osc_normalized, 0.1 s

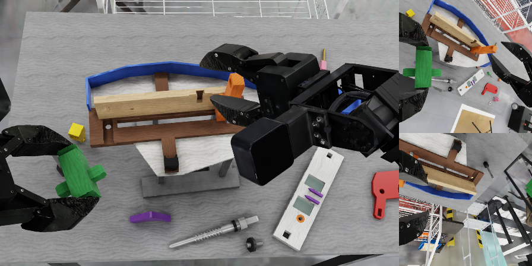R 448 -72 368, 53 54 -65, 60 30 74, 47. L 320 92 367, 25 -62 -75, -91 -42 5, 68. Camera 153 3 867, 40 -10 -91, -6 -99 8

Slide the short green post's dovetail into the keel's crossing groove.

[-0.015, -0.006, 0.015, 0.130, 0.088, -0.100, 0.05, 0.028, -0.130, -0.053, 0.000, 0.000, 0.000, 0.48]
